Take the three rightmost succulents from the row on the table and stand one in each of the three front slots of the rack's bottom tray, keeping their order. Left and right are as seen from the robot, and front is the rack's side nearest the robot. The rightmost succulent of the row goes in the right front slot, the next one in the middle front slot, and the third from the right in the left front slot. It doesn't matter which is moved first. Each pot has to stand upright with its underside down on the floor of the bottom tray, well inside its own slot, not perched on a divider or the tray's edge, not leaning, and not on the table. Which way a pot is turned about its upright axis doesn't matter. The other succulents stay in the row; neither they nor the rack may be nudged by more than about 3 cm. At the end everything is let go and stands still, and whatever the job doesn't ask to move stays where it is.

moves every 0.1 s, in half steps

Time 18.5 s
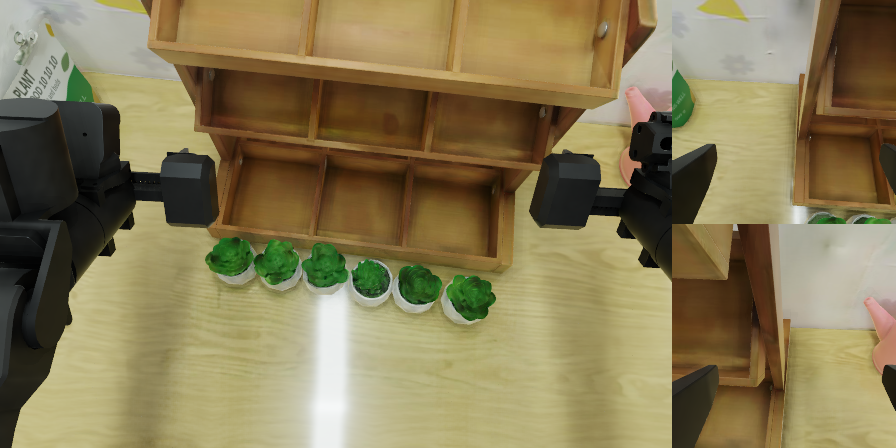C572 R565617304503564577600502494086 L451619307505565576600500494087

R493516483498494496500 L487490499500496500500
R485532468498490493500 L477480498501492501500
R476550449497484495500 L470472497503490500500
R472558438496480499500 L471472496503490500500
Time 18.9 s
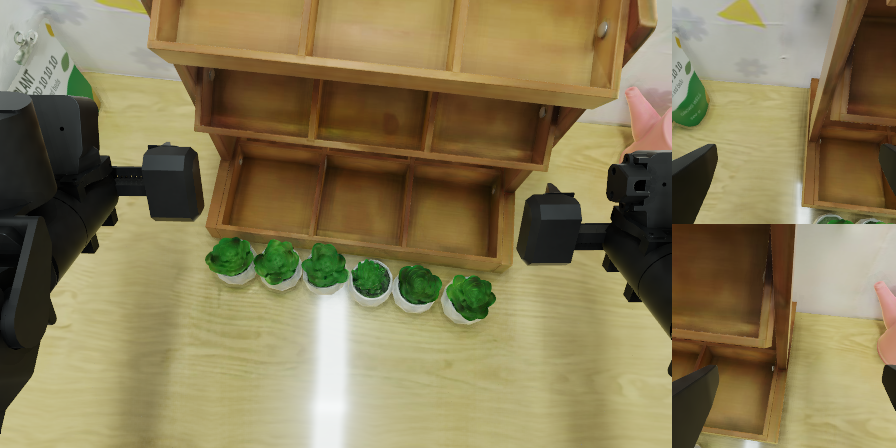C572 R562624296499565576600498502086 L446616307500564577600500500086

R466568427494476500500 L470474497503490500500
R464572423496476499500 L472474499503492500500
R463574421496476499500 L470474497501490501500
R463574421496476499500 L472472499501490501500
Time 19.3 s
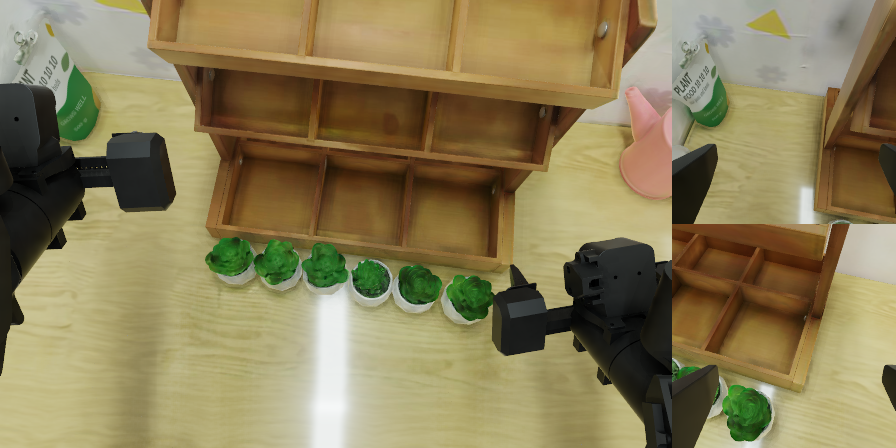C572 R555638281487568572598498519086 L441611306495563577600500506086

R466564430497478500500 L473474497503492500500
R471560437496480499500 L470476497503490500500
R477546450499484499500 L471474496503490500500
R482536460499486499500 L473472497503490500500
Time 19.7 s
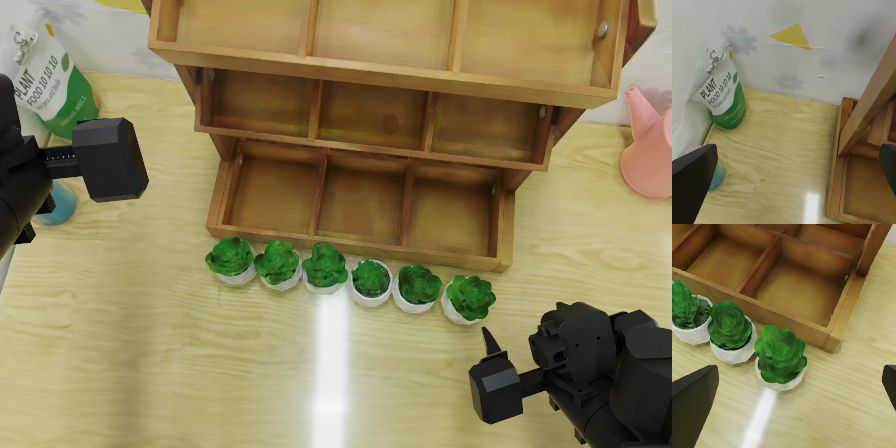C572 R550649269479569569595498531086 L435606306490562578599501512086

R490518478499492499500 L483484498
R495504493 L494494500
hold
hold
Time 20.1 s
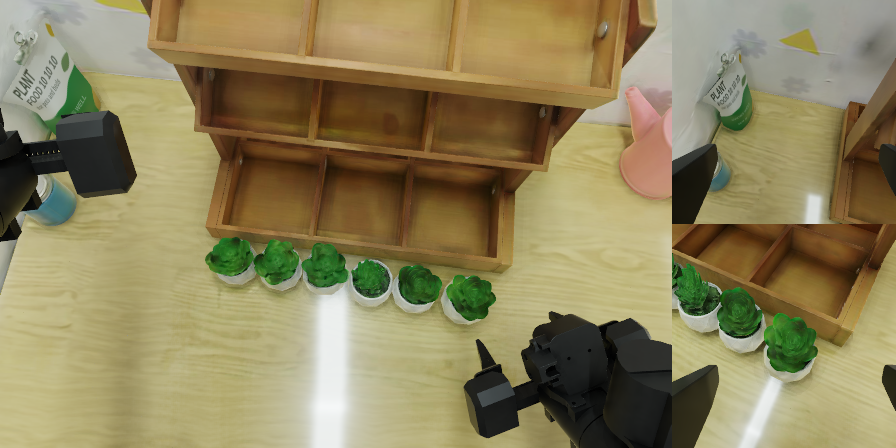C572 R549650267477570568594498534086 L434604306488562578599501514086

hold
hold
R499524510500494503491
R497550521500488503491
R494572527499484501500
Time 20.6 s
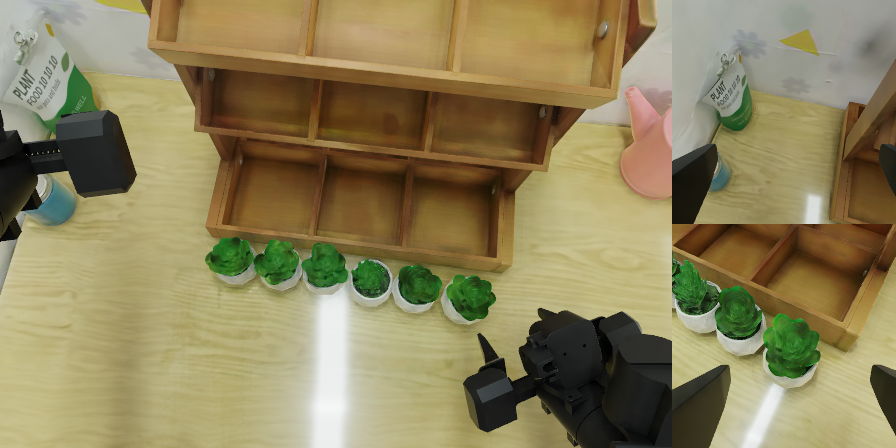C572 R548656269473568568592499538076 L434604306488562578599501514086

R493580529499482499500
R496570523499484499500
R497556519499488499500
R498528511
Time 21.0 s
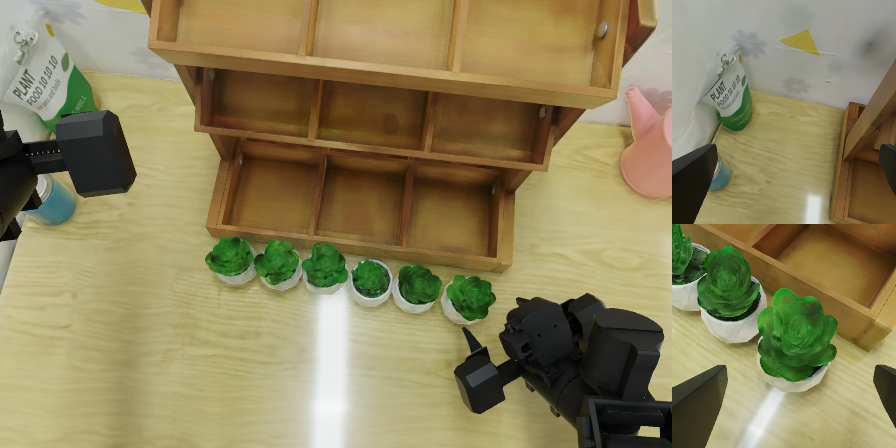C572 R548669274467570563588499547077 L434604306488562578599501514086

R499510504
hold
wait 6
R495516509
R488534519499496499500
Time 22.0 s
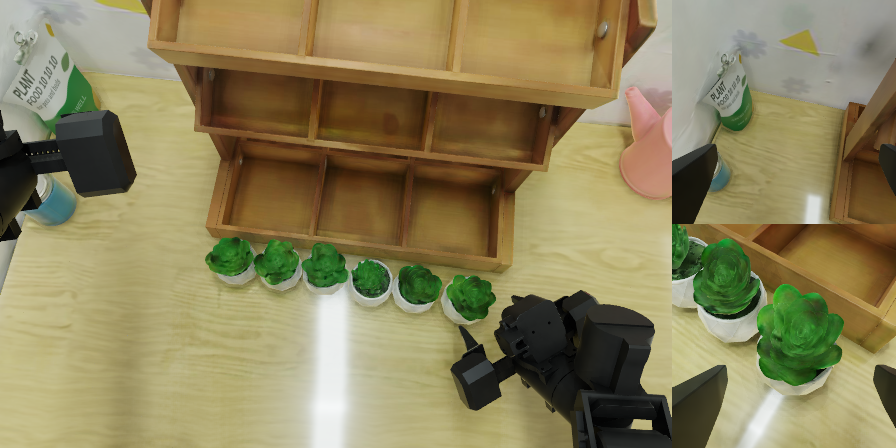C572 R547672275467571562588499548077 L434604306488562578599501514086

R484542524499496499495
R487538523497498500495
R488532519
R491526519499498499500
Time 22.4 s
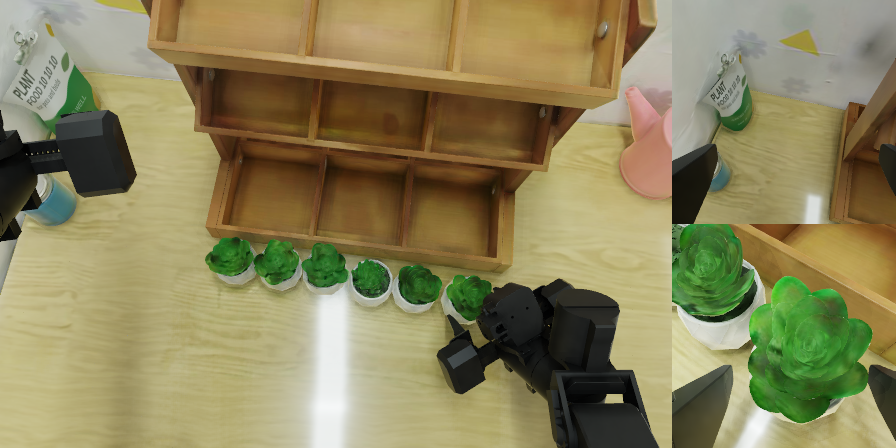C572 R544679280466572561587499549071 L434604306488562578599501514086

R494522513
R494516510
R496508504500500500494
R499502501500502500494
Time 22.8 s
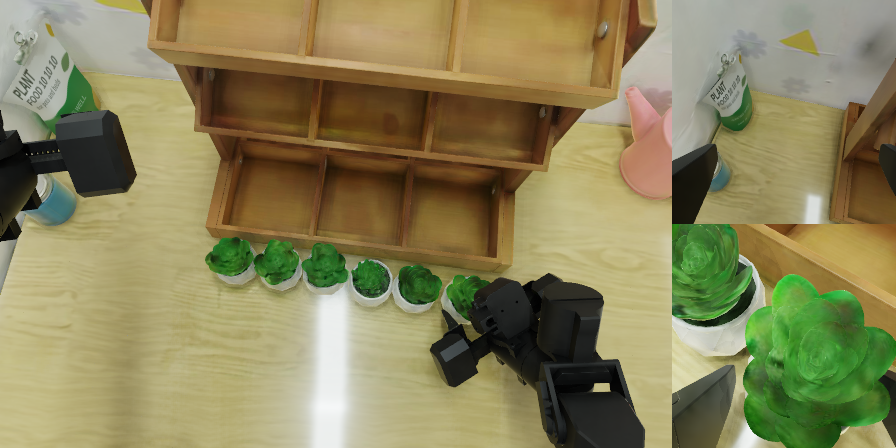C572 R543682281466572560587499550065 L434604306488562578599501514086

R500500500500502500488
R500502500500500500488
R500500500500500500488
R500500500500500500489
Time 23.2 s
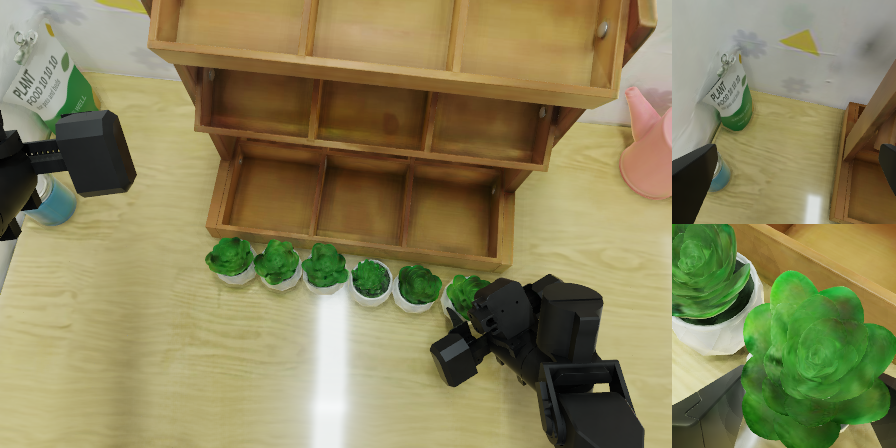C572 R543682281466572560587499550053 L434604306488562578599501514086

R500500500500500500490
R500500500500500500492
R500500500500500500492
R500500500500500500494
R500500500500500500504
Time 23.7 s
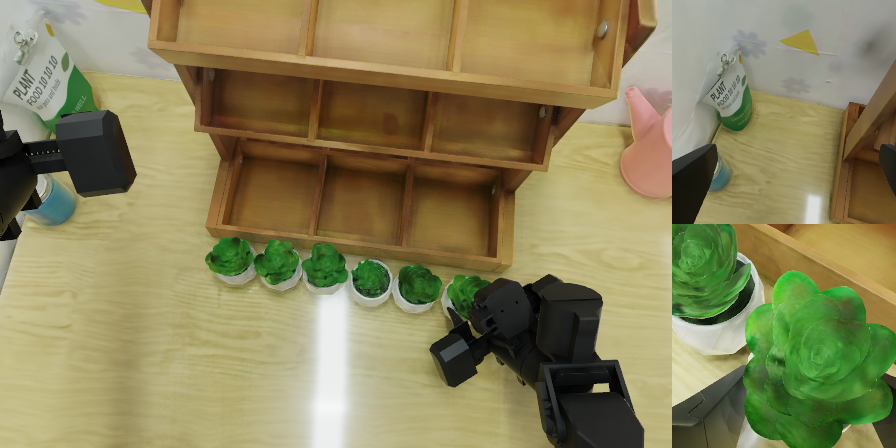C572 R543682281466572560587499550052 L434604306488562578599501514086

hold
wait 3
R503482503
R503468503
R501446511500508500500
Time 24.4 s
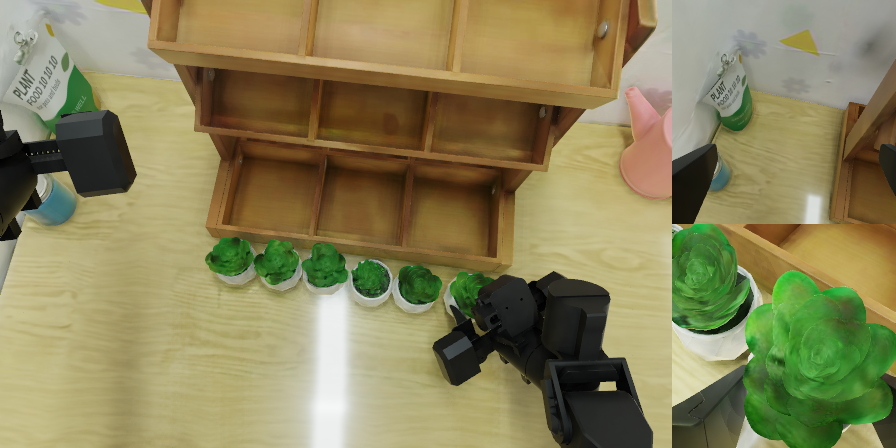C572 R544678282466573560587499549052 L434604306488562578599501514086

R499436516501512501500
R496432534503528503500
R494438548503540503500
R489454560506548502500
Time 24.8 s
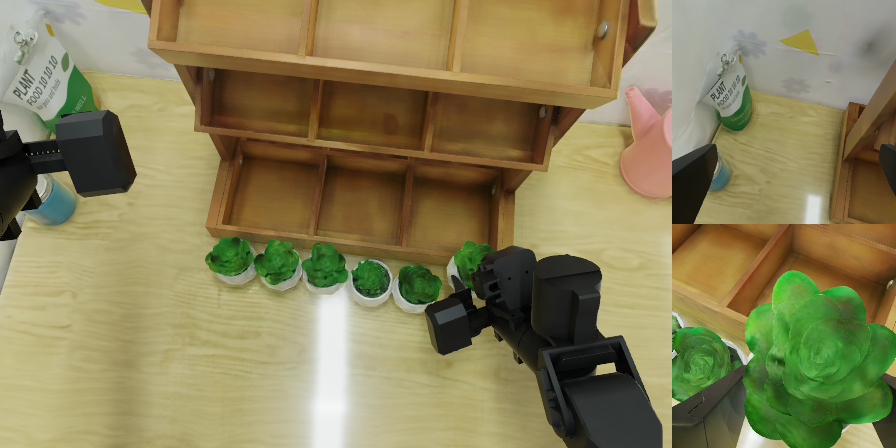C572 R543666289479571567595499530052 L434604306488562578599501514086

R489472560506550502500
R488490556506548502500
R489496554504544501500
R493500532503524500500
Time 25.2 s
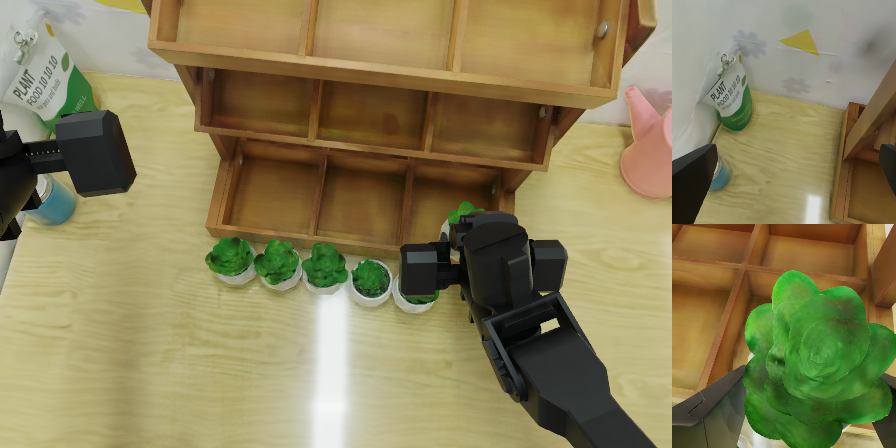C572 R540664300501569573600498500052 L434604306488562578599501514086

R498498511501508501500
hold
hold
hold
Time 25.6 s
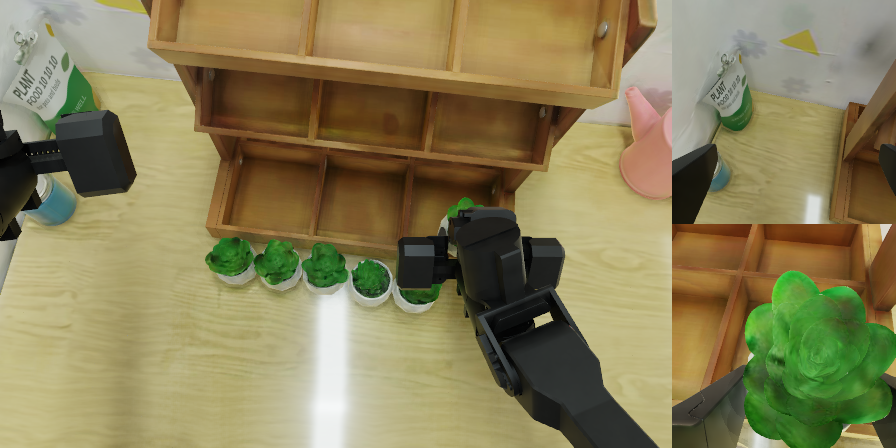C572 R540664300501568573600499499052 L434604306488562578599501514086

hold
R501508514500506500500
R505516531500514500500
R504522538500516500500
R502524537500514500500
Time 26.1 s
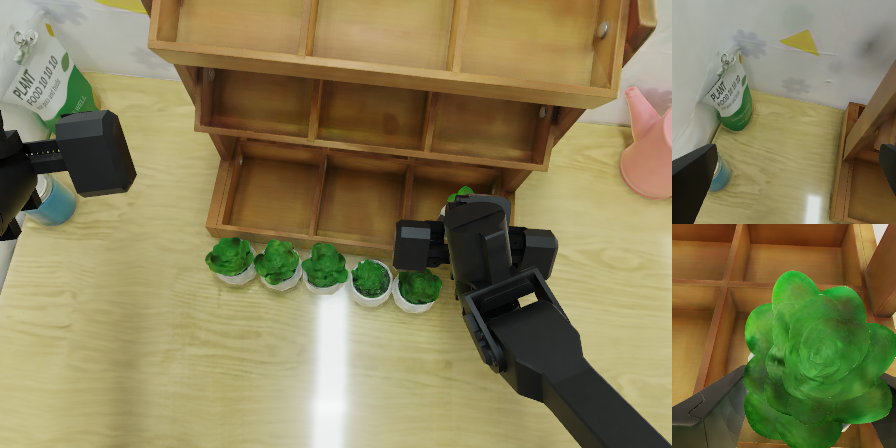C572 R541667306508568572600498491052 L434604306488562578599501514086

R503530530497510500500
R501530525496508502500
R500532518494504500500
R501530514494502500500
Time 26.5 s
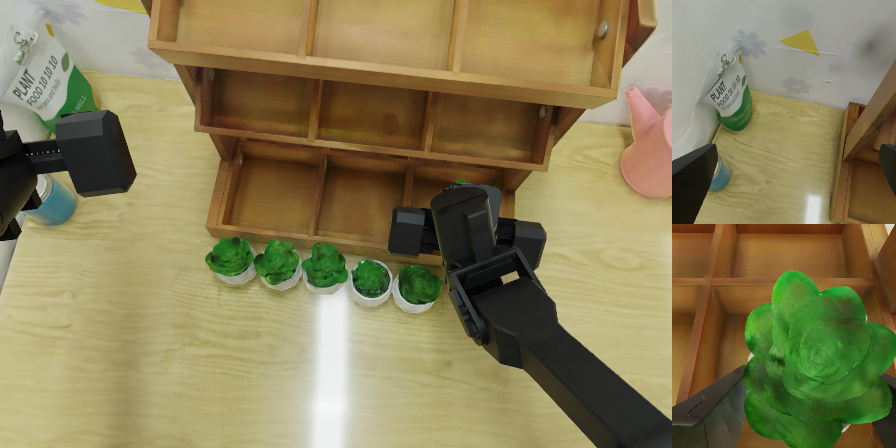C572 R541674310511571570599498487052 L434604306488562578599501514086

R501528511
R499524510497500503500
R498522506
R500520503
